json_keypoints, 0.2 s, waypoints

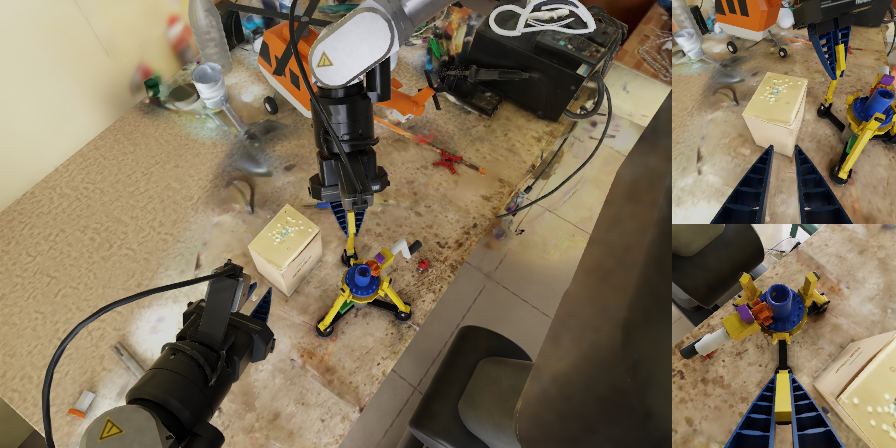R 320 -68 121, -36 35 -87, 70 71 0, 10. L 366 110 146, 22 -84 -50, -97 -25 0, 20. Camera 156 215 733, 27 -40 -88, -82 -57 0
{"right": {"points": [363.2, -110.0, 224.6, 309.8, -78.9, 120.6, 330.9, -57.3, 120.6]}, "left": {"points": [339.7, 210.8, 205.6, 346.5, 105.2, 145.5, 385.6, 115.4, 145.6]}}

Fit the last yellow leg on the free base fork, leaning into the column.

{"right": {"points": [362.9, -109.4, 218.5, 313.0, -75.1, 114.4, 326.9, -60.7, 114.4]}, "left": {"points": [339.3, 211.3, 204.5, 346.3, 105.6, 144.5, 385.9, 116.1, 144.5]}}
